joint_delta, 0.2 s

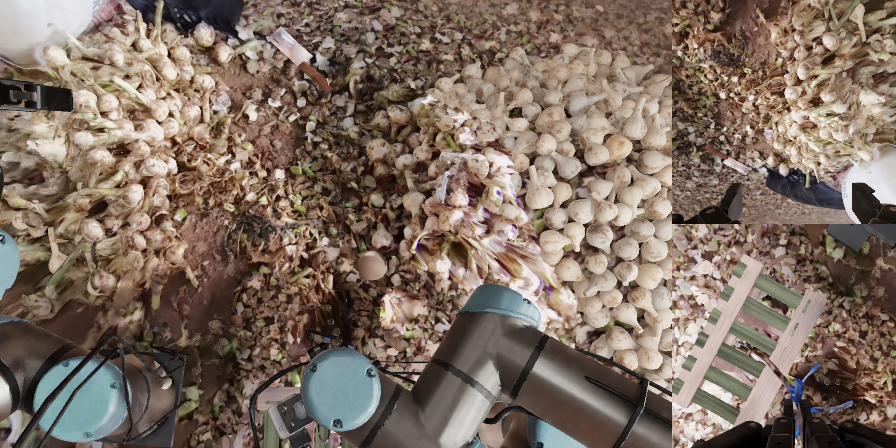R joints 150 -113 130 -107 -90 118, 42 -16 337, 0 0 -100, 85 53 1, 8. L joints 71 -127 113 -103 -83 -16, 372 401 568, 46 -2 -89, 2 100 -1, 88. Camera 41 -12 1162, 30 2 -95, 7 -100 0

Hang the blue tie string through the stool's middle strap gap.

R526472517511500501492
